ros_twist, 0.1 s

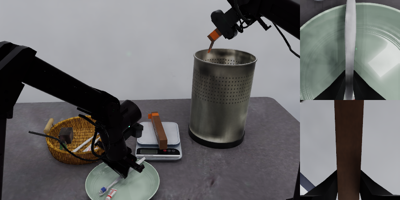R 488 -307 457, 89 -41 -18, 41 60 68, 24. L 282 59 29, 17 -15 -97, -70 -72 -1, 9. Camera -327 3 545, 91 -3 -42, -3 -100 0

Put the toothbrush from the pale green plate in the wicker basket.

right_twist: {linear: {x: 0.008, y: -0.024, z: -0.003}, angular: {x: -0.07, y: -0.02, z: -0.10}}
right_gripper: {position: 0.018}
left_twist: {linear: {x: -0.002, y: 0.006, z: 0.034}, angular: {x: 0.00, y: 0.00, z: 0.00}}
left_gripper: {position: 0.000}
